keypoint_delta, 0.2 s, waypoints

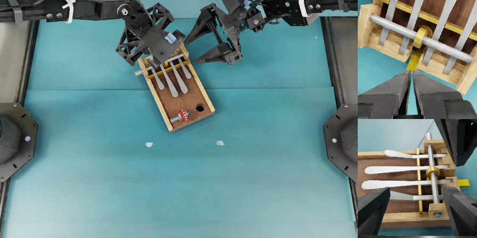R 34 591 354, -86 36 -35, -37 2 93, 50. L -61 618 377, 26 96 9, -68 25 -69, 0. Camera 685, 0 96 28, 100 0 0

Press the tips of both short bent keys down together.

R483486461502535541533533460 L486499483528493509522490513
